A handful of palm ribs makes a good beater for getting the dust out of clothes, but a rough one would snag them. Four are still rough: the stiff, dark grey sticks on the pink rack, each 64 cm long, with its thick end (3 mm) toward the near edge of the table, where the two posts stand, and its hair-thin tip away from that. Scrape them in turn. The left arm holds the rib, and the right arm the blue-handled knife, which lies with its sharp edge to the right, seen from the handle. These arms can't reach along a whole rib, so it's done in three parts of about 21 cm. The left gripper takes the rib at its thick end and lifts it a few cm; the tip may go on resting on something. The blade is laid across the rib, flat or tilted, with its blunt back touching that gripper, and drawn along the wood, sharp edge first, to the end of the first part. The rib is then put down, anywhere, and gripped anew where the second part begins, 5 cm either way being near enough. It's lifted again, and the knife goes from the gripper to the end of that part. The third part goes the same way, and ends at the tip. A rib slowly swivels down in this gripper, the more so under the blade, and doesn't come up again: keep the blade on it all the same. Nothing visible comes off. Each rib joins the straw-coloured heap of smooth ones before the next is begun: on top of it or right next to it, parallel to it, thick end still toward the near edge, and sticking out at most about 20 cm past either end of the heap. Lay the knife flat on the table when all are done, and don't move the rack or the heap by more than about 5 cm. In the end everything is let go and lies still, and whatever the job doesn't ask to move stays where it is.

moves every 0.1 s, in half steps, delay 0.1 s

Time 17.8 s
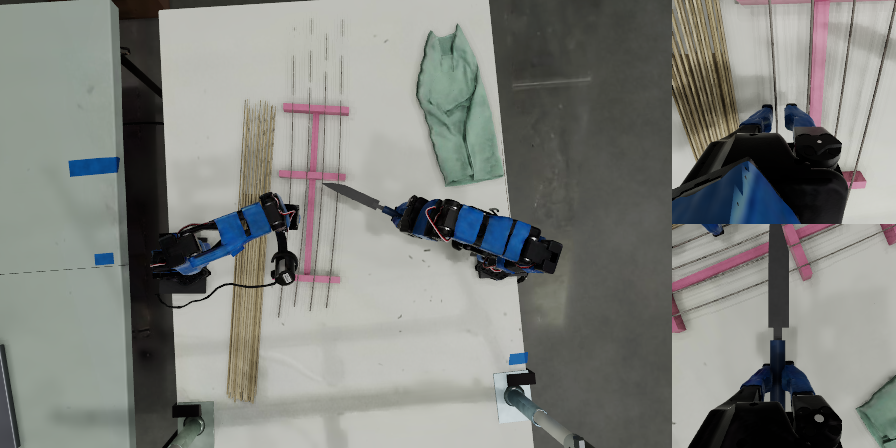C587 R534675262472595510459497409015 L481691261504600501400503507017

L497502504
hold
hold
L496502499
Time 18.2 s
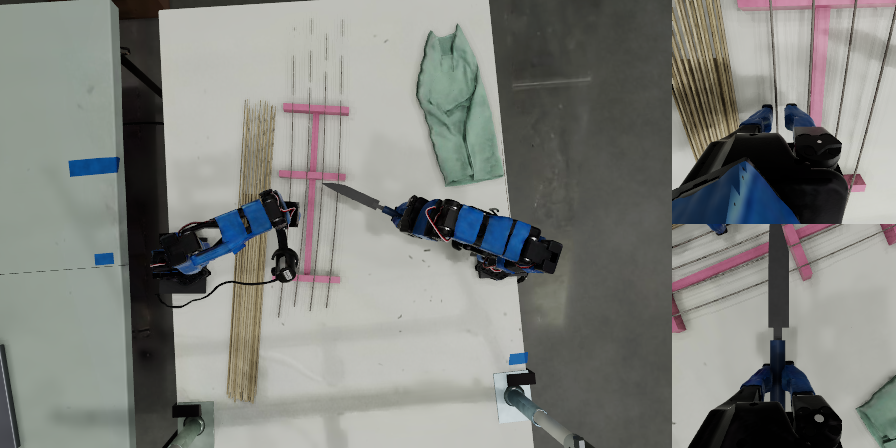C587 R534675262472595510459497409015 L481691261503600501400503507017

hold
L500510512500496500500
L501520527
L500526522
L499530514500496500500
